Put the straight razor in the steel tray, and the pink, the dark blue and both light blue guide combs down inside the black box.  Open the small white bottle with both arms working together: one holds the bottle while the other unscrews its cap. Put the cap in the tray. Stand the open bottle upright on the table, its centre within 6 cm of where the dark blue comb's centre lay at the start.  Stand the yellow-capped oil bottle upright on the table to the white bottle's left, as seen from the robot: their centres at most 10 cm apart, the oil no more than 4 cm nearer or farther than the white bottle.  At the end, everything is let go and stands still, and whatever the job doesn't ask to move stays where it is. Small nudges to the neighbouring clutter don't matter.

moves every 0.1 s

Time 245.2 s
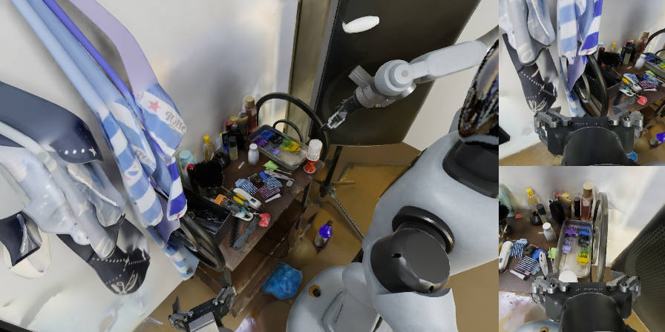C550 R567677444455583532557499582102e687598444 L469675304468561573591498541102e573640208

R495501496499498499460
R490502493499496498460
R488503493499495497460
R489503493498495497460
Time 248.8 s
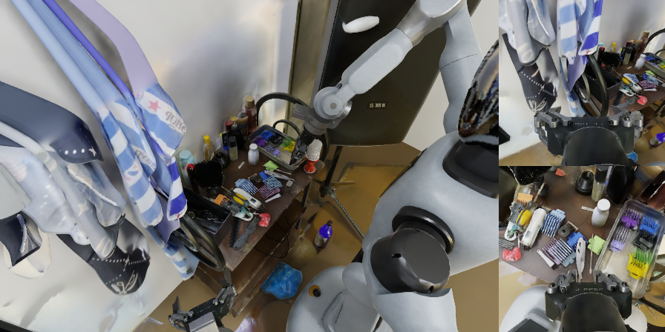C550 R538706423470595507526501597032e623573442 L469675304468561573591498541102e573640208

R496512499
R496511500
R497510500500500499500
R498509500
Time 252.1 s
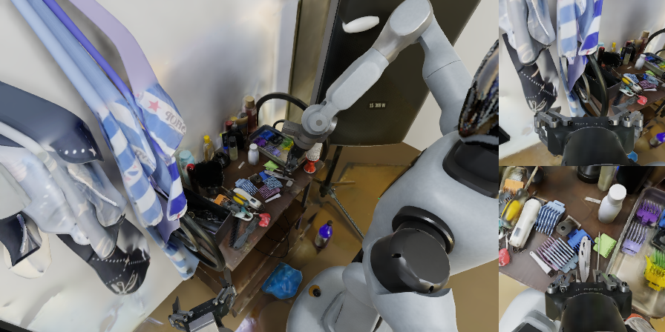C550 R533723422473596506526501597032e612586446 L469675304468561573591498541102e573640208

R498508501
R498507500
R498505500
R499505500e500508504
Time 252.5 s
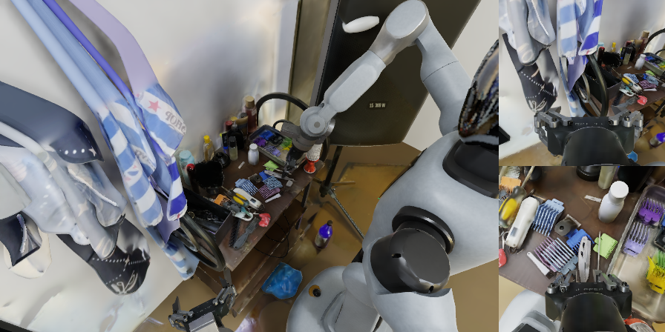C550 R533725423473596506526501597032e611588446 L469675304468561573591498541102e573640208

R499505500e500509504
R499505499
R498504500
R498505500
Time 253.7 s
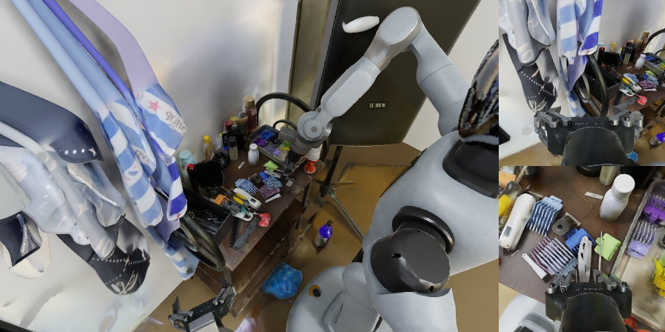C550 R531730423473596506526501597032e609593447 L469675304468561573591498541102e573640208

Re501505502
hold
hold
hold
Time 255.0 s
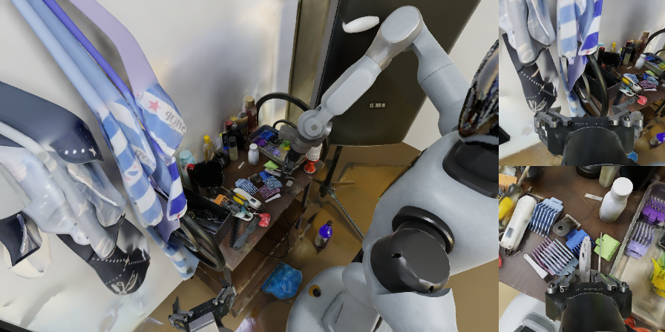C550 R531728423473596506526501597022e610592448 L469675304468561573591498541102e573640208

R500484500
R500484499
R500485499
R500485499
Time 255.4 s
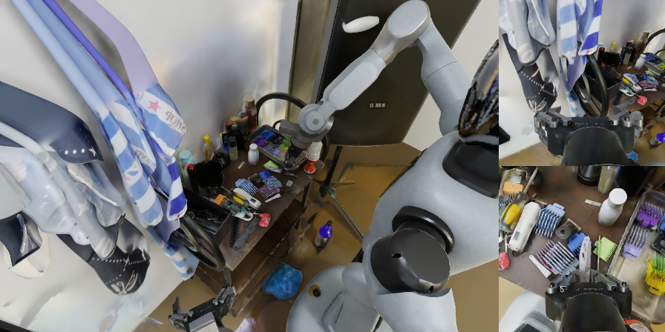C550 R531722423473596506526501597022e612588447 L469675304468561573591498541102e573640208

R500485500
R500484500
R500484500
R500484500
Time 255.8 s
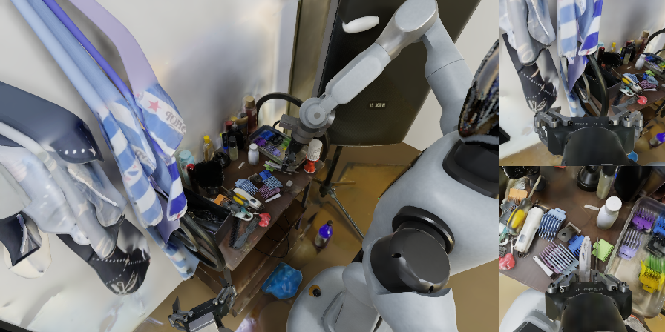C550 R531716423473596506526501597022e615584446 L469675304468561573591498541102e573640208

R500486500
R500492500e501491495
R500497499e499494496
hold
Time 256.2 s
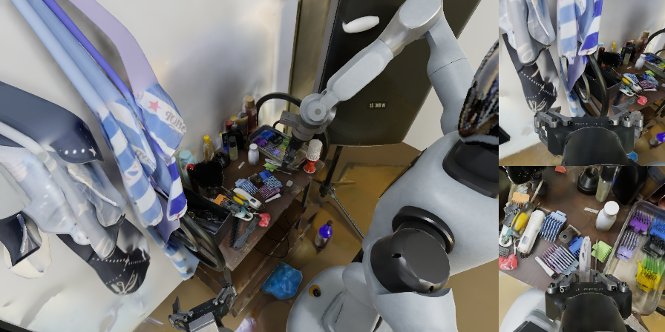C550 R531713423473596506526501597022e616582445 L469675304468561573591498541102e573640208

hold
hold
R502499505501501500490
R504499512502503501490
R504499515503504501490
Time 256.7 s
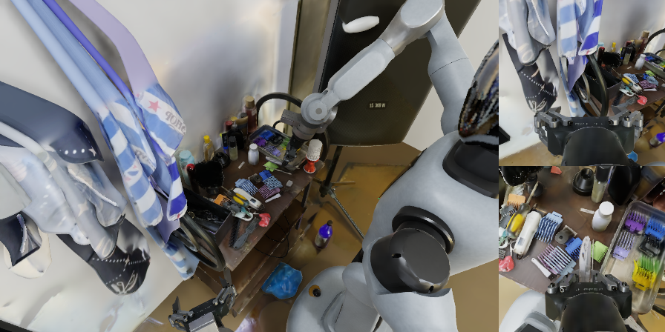C550 R532713426473596509528499596022e617581445 L469675304468561573591498541102e573640208

R505500515502504501490
R504499514502504501490
R505500516502504501490
R503499510502503501490
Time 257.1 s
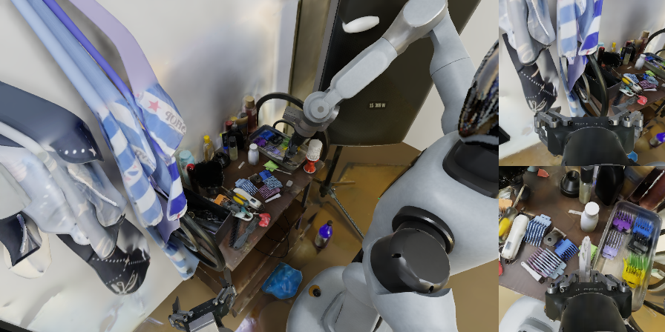C550 R533713431472595513534497594022e619581446 L469675304468561573591498541102e573640208

R503500511502503500490
R503499512502503500490
R504499516502504501490
R503499517502504502490
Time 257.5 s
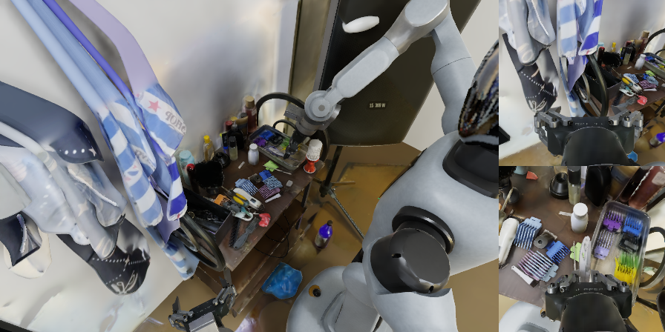C550 R534712436472594517538495592022e620581446 L469675304468561573591498541102e573640208

R504499516503504501490
R505499515503504501490
R503499510502503501490
R504501511502503500490e507507506
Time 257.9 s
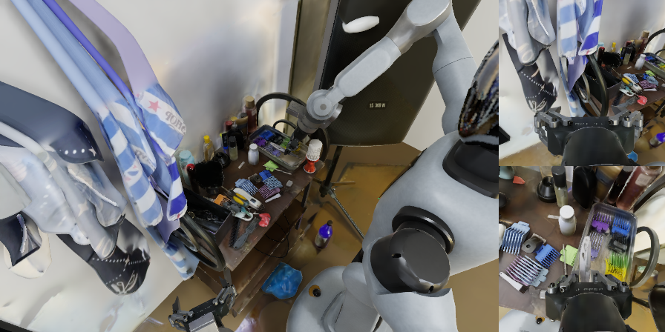C550 R536712442472593522543492590022e622581447 L469675304468561573591498541102e573640208

R503502513502504501490e507510507
R503504513502505501490
R503503515503505501490
R504504515503505501490
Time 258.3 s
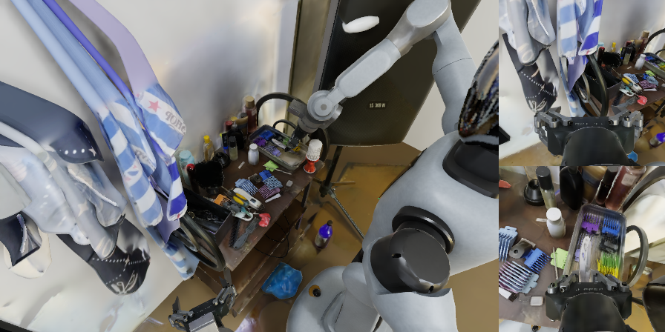C550 R537713447472592527548490587022e624584449 L469675304468561573591498541102e573640208

R504504513502504501490e507510506
R503508508e506513508
R501512504
R501514504
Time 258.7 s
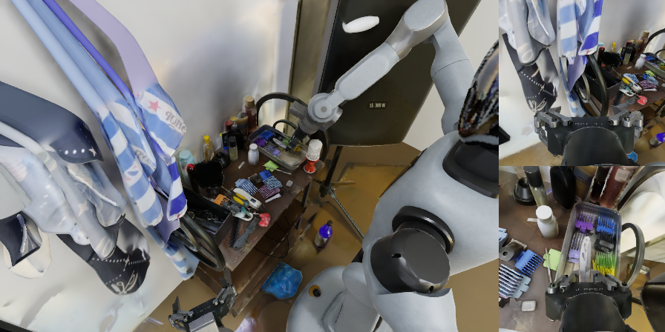C550 R538717450472592529551489586022e625588451 L469675304468561573591498541102e573640208

R501515505
R501515505
R501515504
R500509503
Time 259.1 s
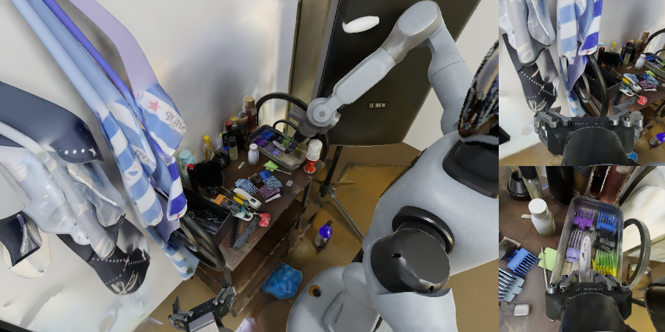C550 R538722452472592529551489585022e623591452 L469675304468561573591498541102e573640208

R500509502e500510504
R499511501e499512504
R501510500
R500504501
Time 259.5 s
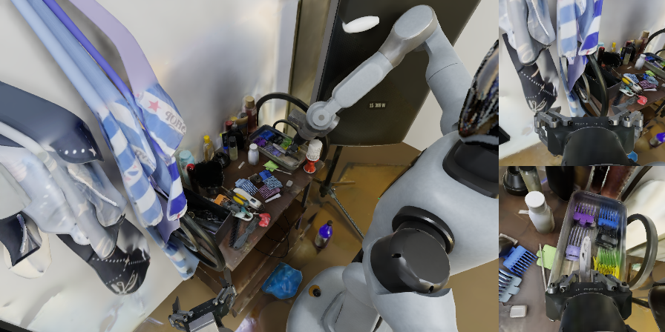C550 R539726452472592528551489585022e623594453 L469675304468561573591498541102e573640208

R499501502500501500514
R499500501500501500508
R499500501500500500505
hold
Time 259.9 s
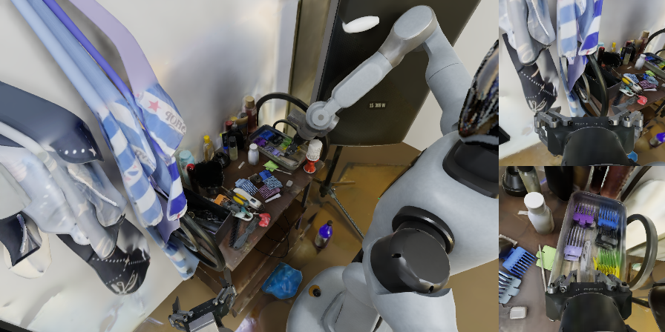C550 R538726452472592529551489585030e623595453 L469675304468561573591498541102e573640208

hold
hold
R500494500
R500488500
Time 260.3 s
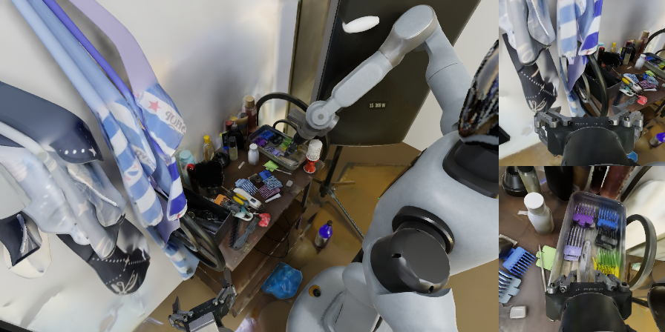C550 R538725452472592528551489585030e623594453 L469675304468561573591498541102e573640208

R500484500
R500484499
R500484499
R499484500
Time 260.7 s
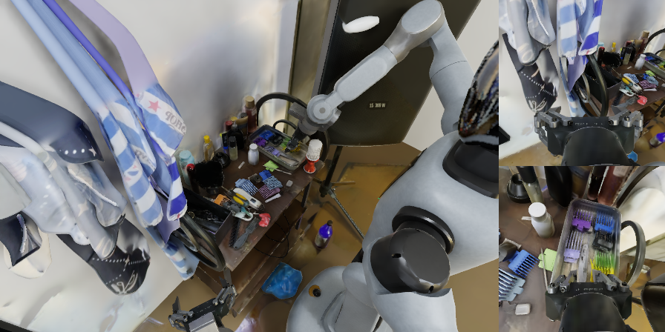C550 R538719452472592529551489585030e626590452 L469675304468561573591498541102e573640208

R499486500
R499486499499498500517
R499485497498496499517e511496500
R498483498498496499512e511495500
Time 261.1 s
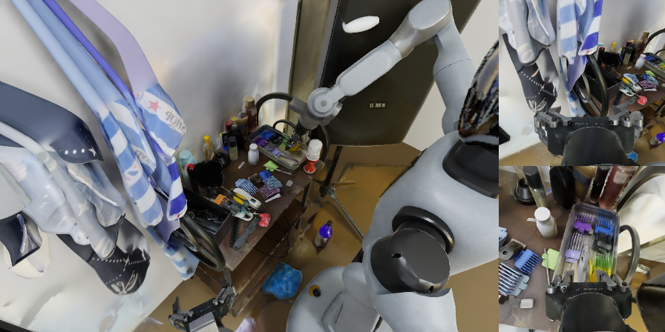C550 R539713451473593526548490587044e629588451 L469675304468561573591498541102e573640208

R497483499498496499500
R496483500498496499500
R497487500498497500500
R497488500498496500500
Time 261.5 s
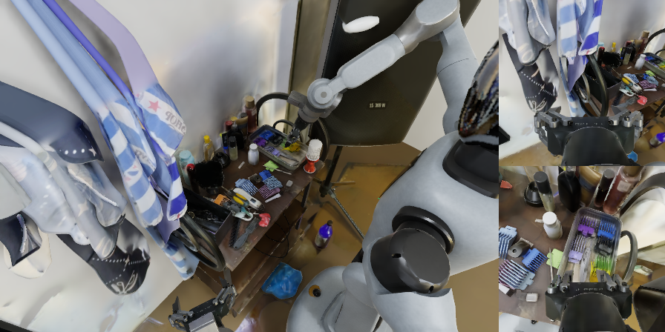C550 R538708450473594521542492590046e631585451 L469675304468561573591498541102e573640208

R498486499498495499500e500483492
R496483500498495499500e497479489
R498483501498495498500
R498484501498495498500
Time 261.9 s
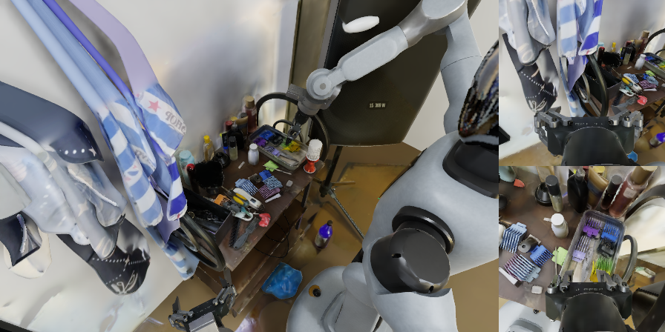C550 R538702449474595515535495594046e631579448 L469675304468561573591498541102e573640208

R497489501498497500500e495483489
R497494502e494485490
R501498504
hold
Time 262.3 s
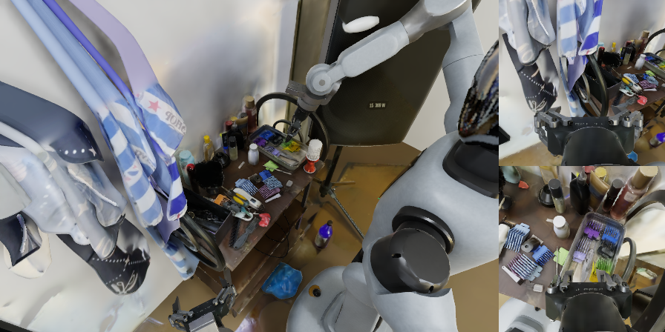C550 R537700450474596513533496594046e630576445 L469675304468561573591498541102e573640208

hold
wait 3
L501500505501501500500e497501500
L502499518502504500500e488503500
L505497538504509500500e474507500
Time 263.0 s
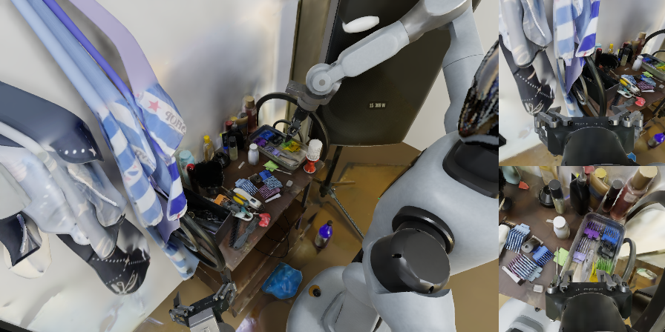C550 R537700450474596513533496594046e630576445 L469675309471559575593497538102e569641208

L511494555505514500500e461509502
L518492567506518500500e451509504
L525489576507521500500e442506508
L533488579506523500500e435502513
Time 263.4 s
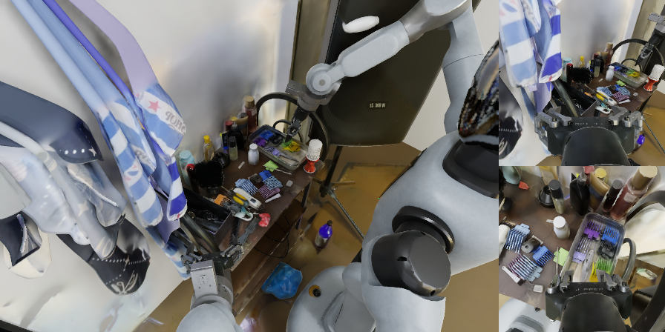C550 R537700450474596513533496594046e630576445 L478672337493552585599495511102e548644211

L541487578504524501500e431496518
L548487573502525502500e429488524
L555488565499526503500e430478529
L556493553497525504500e433469533
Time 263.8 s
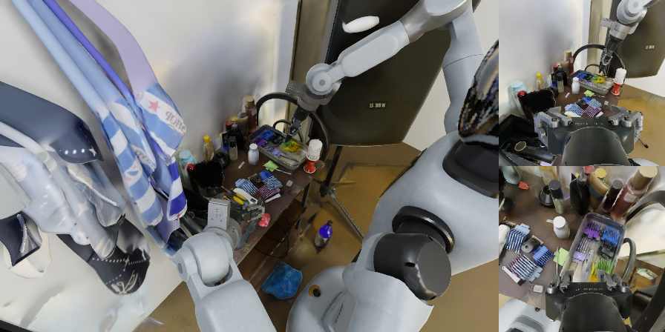C550 R537700450474596513533496594046e630576445 L499667366523552583597497475102e520637221

L555498541494524505500e441460536
L550504529492521505500e449452538
L542508519490519507500e459446538
L533513509489516508500e469443537
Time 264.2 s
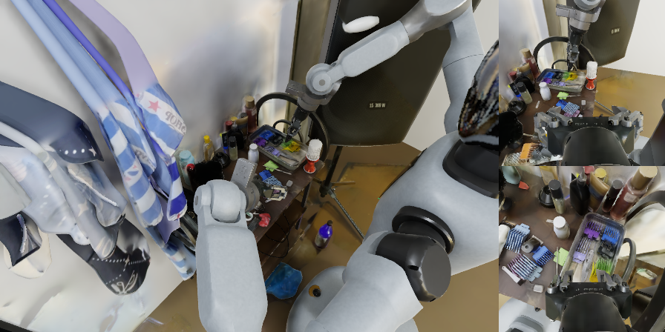C550 R537700450474596513533496594046e630576445 L519669377541564566585500447102e500617237

L522514500489512509500e481440533
L512515493488509509500e491443529
L506514491489507508500e497448527
L499511490491504508500e502454522
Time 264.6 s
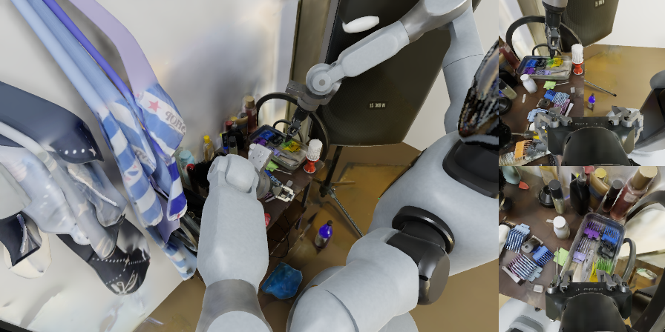C550 R537700450474596513533496594046e630576445 L524675375539578549578501437102e496595249

L495509490492502507500e505463517
L496506492494502505500e505473513
L497503495497501503500e504484507
L498501498e502494502
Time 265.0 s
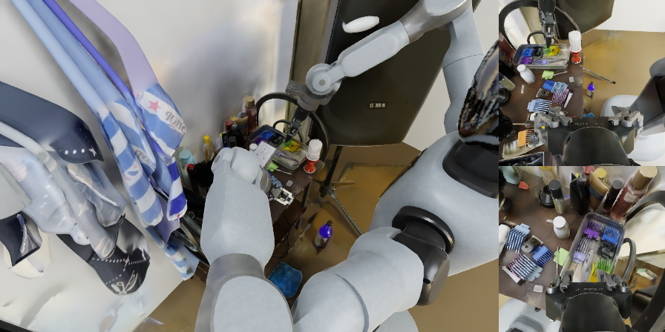C550 R537700450474596513533496594046e630576445 L522677372535583543577501436102e497585253

hold
hold
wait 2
L496502502499500501500e499496506
L485509506497501503500e495489519
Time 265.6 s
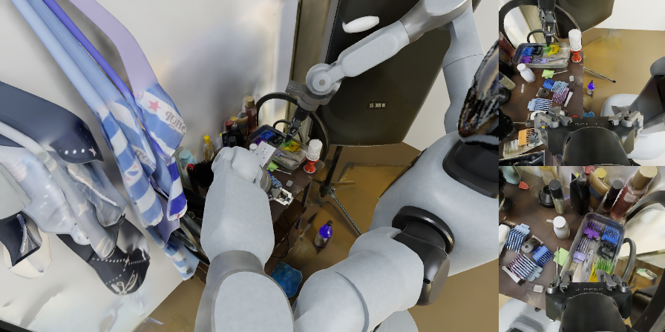C550 R537700450474596513533496594046e630576445 L521678372534584542576501435102e497583257

L472517514494502506500e491484537
L465525523493503509500e487482556
L467532535493506509500e485487571
L477539545493509508500e484498585
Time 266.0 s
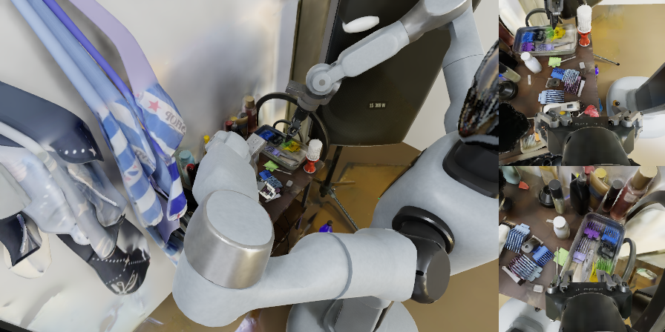C550 R537700450474596513533496594046e630576445 L510690383527592530570503429102e492578280

L492545555494512506500e486511591
L511549560496513503500e491523591
L527549559498513501500e496532583
L536544552500512499500e501536569
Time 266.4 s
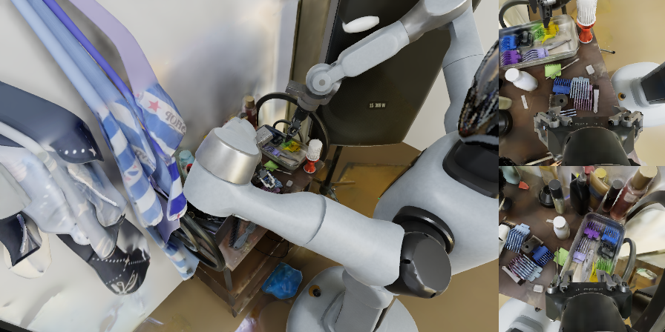C550 R537700450474596513533496594046e630576445 L518710406528594520555501416102e489586315

L535534541501509497500e504532551
L522521525501505498500e503521530
L507508511e501509511
L500501503
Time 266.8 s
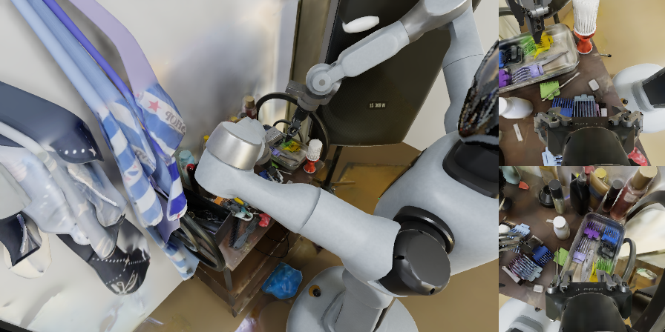C550 R537700450474596513533496594046e630576445 L526717414531593519549501413102e490594327

hold
hold
hold
L500506503500499500460
L502511504500499500460
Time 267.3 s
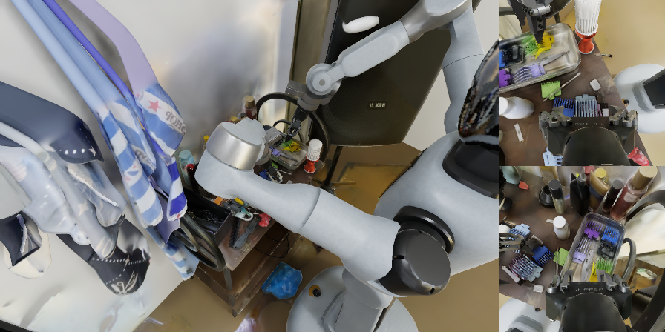C550 R537700450474596513533496594046e630576445 L526719415531593519550501413082e490595328

L504514504499499500466
L503511503499499500485
L503511503500500500495
L504512503
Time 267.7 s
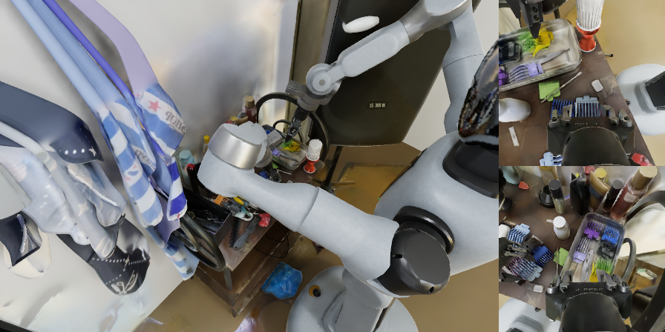C550 R537700450474596513533496594046e630576445 L528724416531593519550501414058e490598330

L505513503
L503509502
L502505501
L501504501
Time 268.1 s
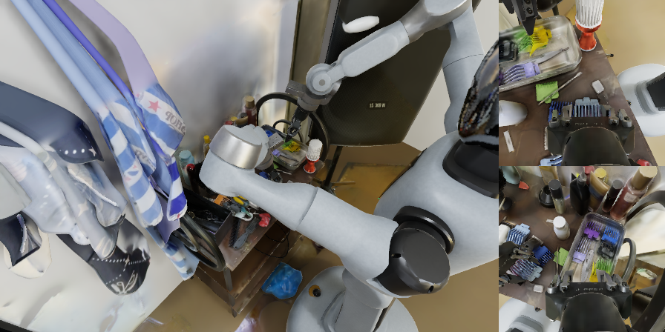C550 R537700450474596513533496594046e630576445 L529727417531593519550501413058e491600332

L501503501500500500477
L500501500500500500477
L500500500500500500484
L500500500500500500486
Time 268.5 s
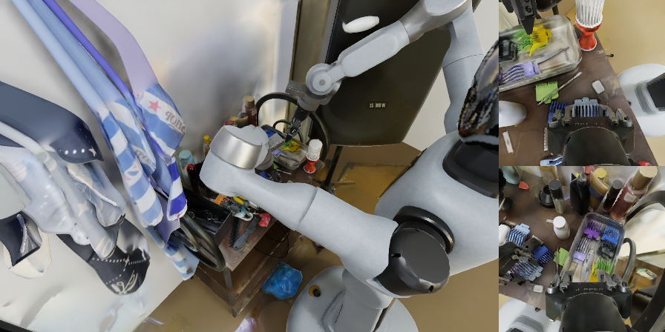C550 R537700450474596513533496594046e630576445 L529727417531593519550501413049e491600332

L500500500500500500486
L500500500500500500486
L500494500
L500488500
L500485500e498496493
L500485500e497496492
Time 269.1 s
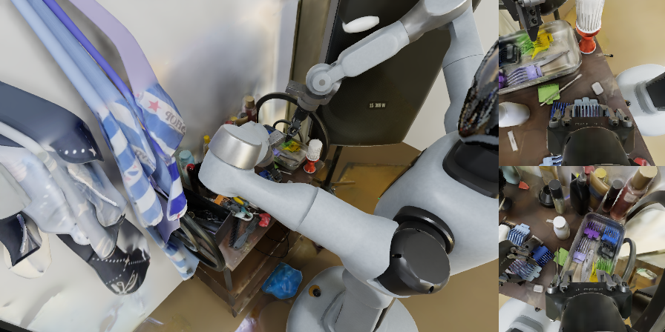C550 R537700450474596513533496594046e630576445 L529723417531593519550501413049e490598331

L500485500
L500484500
L500484499
L500486499
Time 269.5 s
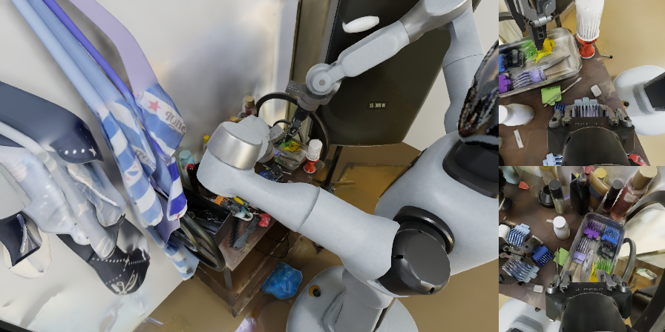C550 R537700450474596513533496594046e630576445 L529717417531593519550501413049e490596329

L500493500
L500498500
hold
hold
L496499498500499501490e501496498
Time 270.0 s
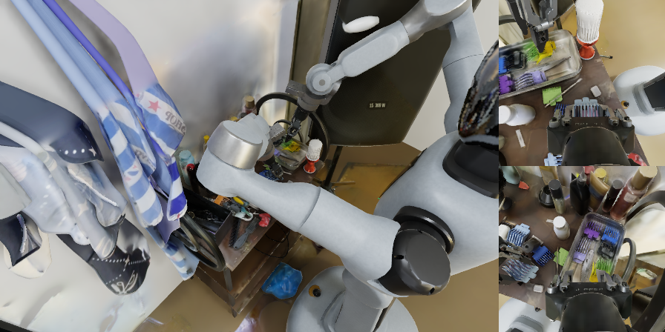C550 R537700450474596513533496594046e630576445 L529716417531593519550501413049e491593328

L484499493501497505490e504484495
L466497485502494510490e508469489
L451494474502491515490e513457483
L437489464503487518490e518450477
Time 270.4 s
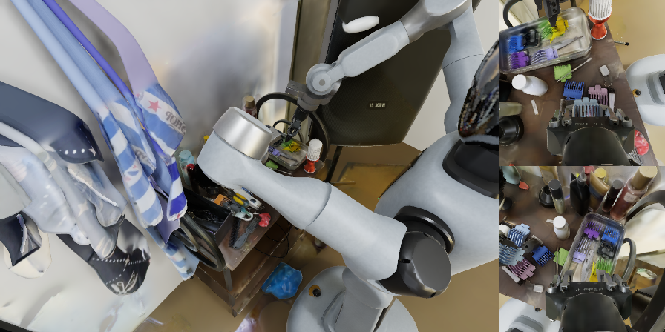C550 R537700450474596513533496594046e630576445 L512714411512596526559514420049e495581323

L427483452503484519490e523447471
L422477441504482520490e527448467
L424471435504480519490e529452465
L434469431504480517490e529459465
